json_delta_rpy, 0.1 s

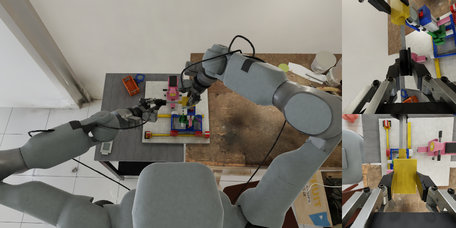R 472 -52 278, 4 23 -97, 100 -3 3, 37. L 468 65 272, 60 -55 -58, -69 0 -72, 19. Camera -7 4 1229, 40 2 -91, 1 -100 -1

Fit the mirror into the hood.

{"right": {"grip": 0.00}, "left": {"position": {"x": -0.1, "y": -1.6, "z": -0.2}, "grip": 0.00}}
